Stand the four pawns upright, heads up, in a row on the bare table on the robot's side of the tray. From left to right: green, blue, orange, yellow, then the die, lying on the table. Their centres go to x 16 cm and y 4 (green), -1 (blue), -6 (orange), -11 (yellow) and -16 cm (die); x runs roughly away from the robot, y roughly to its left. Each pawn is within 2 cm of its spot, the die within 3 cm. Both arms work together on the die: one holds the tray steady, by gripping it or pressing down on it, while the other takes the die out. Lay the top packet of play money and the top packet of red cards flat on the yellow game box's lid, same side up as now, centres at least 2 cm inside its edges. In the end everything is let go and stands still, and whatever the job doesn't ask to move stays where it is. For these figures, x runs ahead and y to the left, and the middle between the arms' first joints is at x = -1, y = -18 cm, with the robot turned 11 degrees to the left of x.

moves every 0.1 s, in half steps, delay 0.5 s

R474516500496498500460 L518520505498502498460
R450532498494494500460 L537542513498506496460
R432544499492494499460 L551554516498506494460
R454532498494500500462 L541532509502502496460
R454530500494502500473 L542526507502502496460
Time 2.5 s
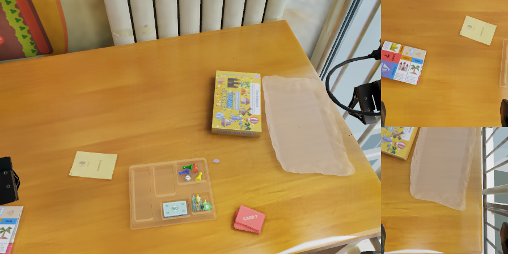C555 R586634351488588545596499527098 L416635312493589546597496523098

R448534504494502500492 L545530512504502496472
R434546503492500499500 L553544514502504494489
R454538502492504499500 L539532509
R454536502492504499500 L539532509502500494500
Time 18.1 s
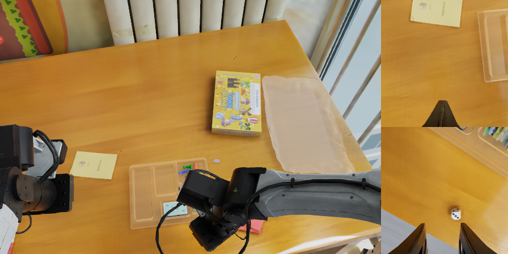C555 R508695305475597496574522564026 L436664321508592538600492500000

R465490590517442487500 L502518502492504497500
R467502590517440487500 L502518502492502497500
R467512590517438485500 L502518502492502495500
R471526588517438483500 L502516502494500498500
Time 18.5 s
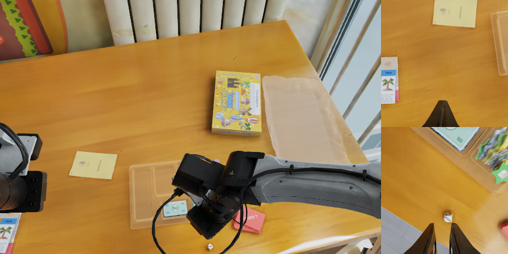C555 R507690311478598496566518573014 L428656319503592539600498496000

R471536588517440483500 L502508502
R475538588518440481500 L502504500
R475538586516442481500
R483530565511456485500
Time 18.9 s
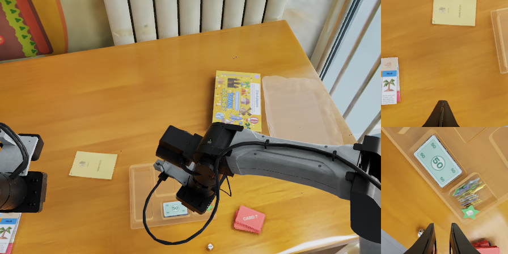C555 R502688324485599498547509588014 L428657319504592538600498494000

R485532557511460487500
R488532551509462487500
R488534551509464487500
R495532540505472488500
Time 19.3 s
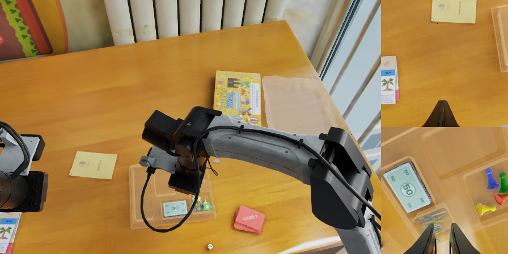C555 R498692337492600503522499598014 L428658319504593536600498494000

R499534532501482490500
R498532528499488490500
R498534526499494492500
R498536524497496492500
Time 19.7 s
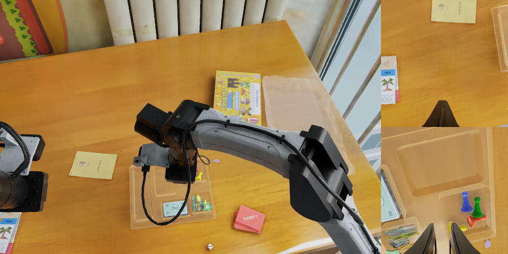C555 R495694345496600508503492600014 L428658319504593536600498494000

R498536522497496492500
R496534522497496492500
R498534520497496492500
R501530518496498494500
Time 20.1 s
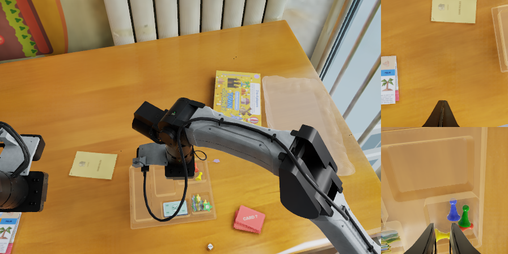C555 R495697349499600509494491599014 L428658319504593536600498494000

R503526514
R503522512
R501520512
R501520510
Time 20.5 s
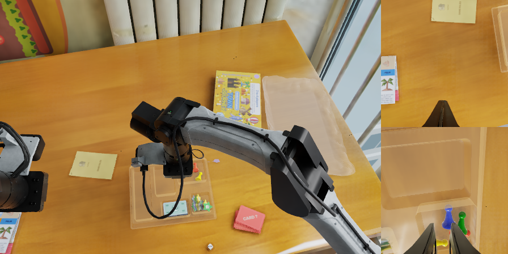C555 R494699350501600508493492599014 L428658319504593536600498495000

R501520510
R503520508
R504512504
hold
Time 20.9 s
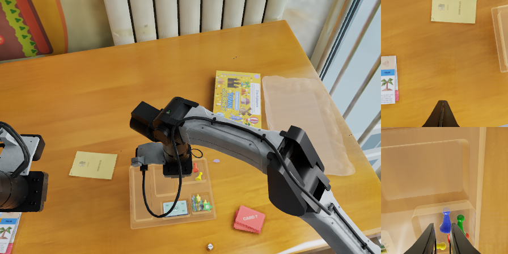C555 R494700351502600508493492599014 L428658319504593536600498495000

hold
hold
hold
R502502502502500498500
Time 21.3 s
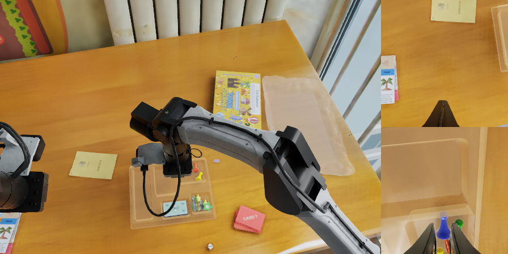C555 R494703352504600507493494600014 L428658319504593536600497495000

R506506504504500494500
R508512503502500494500
R508518501500500494500
R508524499498500494500
R508528497496500494500
R508528495497500492500
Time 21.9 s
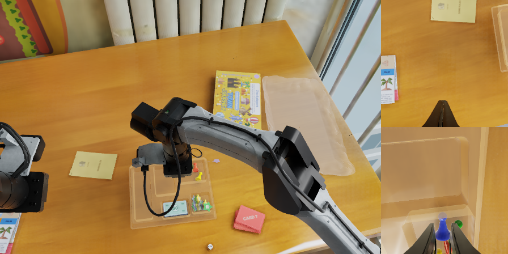C555 R494703353504600507492493599014 L428658319504593536600497495000

R508528495497500492500
R506520496
R502512498
R500504498
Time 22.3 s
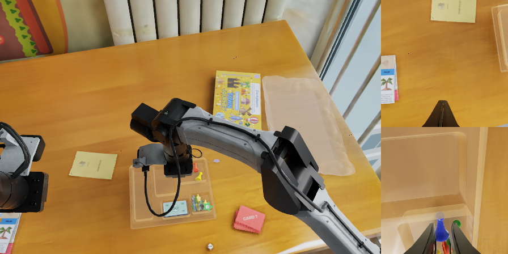C555 R495704353506600508492493599014 L428658319504593536600497495000

R500504498
R502506498
R502506498
R502506498
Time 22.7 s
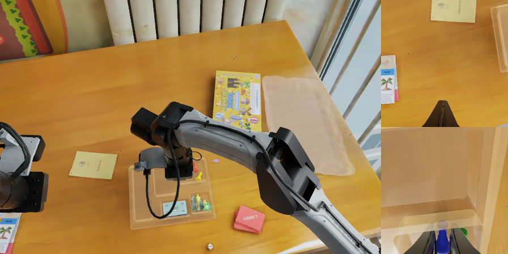C555 R496707353509599506492494599014 L428658319504593536600497495000

R502506498
hold
hold
hold
R500500498500500500492
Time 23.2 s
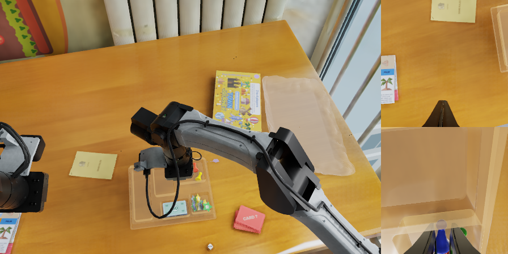C555 R496707353509599506492494599014 L428658319504593536600497495000

R500500498500500500492
R500500498500500500495
R500500498500500500495
R498482500502500504495
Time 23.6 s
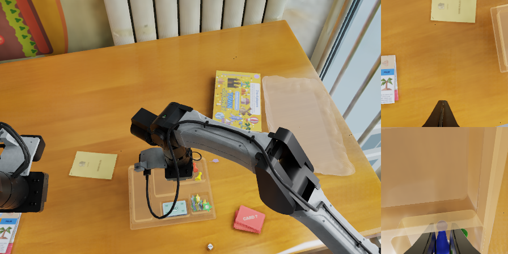C555 R496708353509599506492494599014 L428658319504593536600497495000

R494462504505500508490
R494446504507500511490
R492430505509500515490
R490416503511500517490
R486410501511500519490
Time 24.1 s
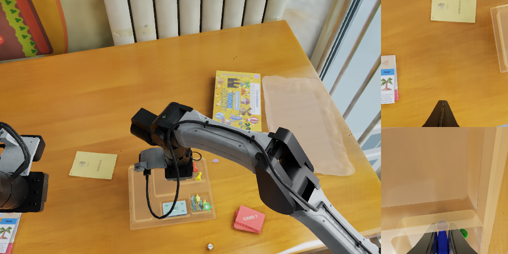C555 R496708353509599506492494599012 L428658319504593536600497495000

R481420484512504529490
R480432468511510537490
R482438444509514545490
R478440424504516548490
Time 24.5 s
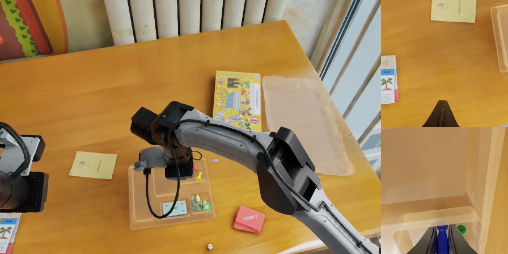C555 R496706353508599507492493599011 L428658319504593536600497495000

R475446414500518550490
R477450414500520550490
R478456416498520550490
R482458416498520550490
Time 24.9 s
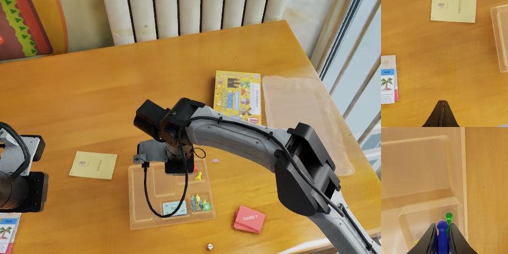C555 R494699353494599515495484599011 L428658319504593536600497495000

R480464418498520552490
R482472420498522550490
R484486425496522548490
R485496431498524548490
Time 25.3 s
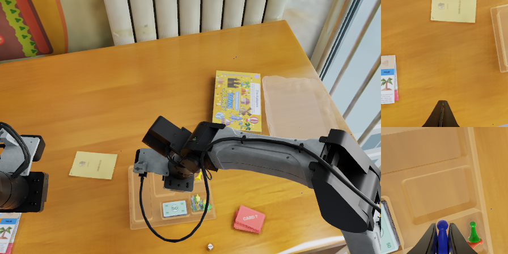C555 R489695342470593522507479598011 L428658319504593536600497495000

R489502435498524546490
R491504437498524546490
R491502439500524546490
R491506441500526546490
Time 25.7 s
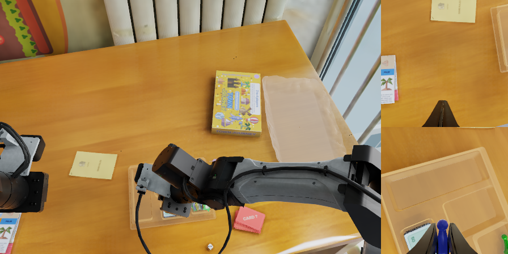C555 R483693330447580527519480596011 L428658319504593536600497495000

R492520443501526542490
R498540448499526536490
R510538471498522520490
R512534481497520518490
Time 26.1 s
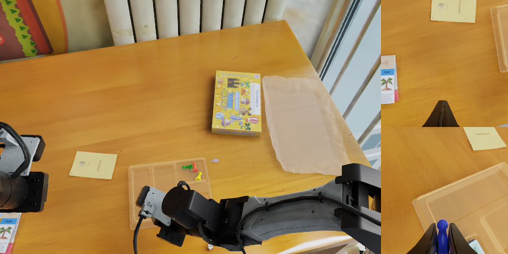C555 R477695318429562533531485594011 L428658319504593536600497495000

R505522484498518522490
R505522482499514516490
R513534487498510504490
R512526497498508502490
